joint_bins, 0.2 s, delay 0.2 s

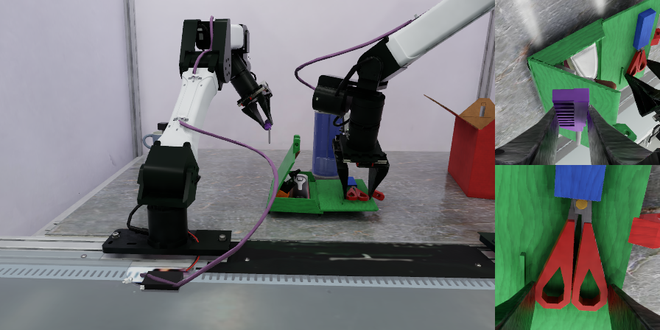R joints 60 100 63 -44 18 61, 178 -39 48, 34 -1 -94, -4 -100 0, 45. L joints -9 141 144 -94 35 1, 406 143 150, -11 -57 -82, -14 -80 58, 17. Camera -551 157 300, 96 4 -26, 4 -100 0

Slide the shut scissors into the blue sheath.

128 128 128 128 128 128 0 128 128 128 128 128 128 0
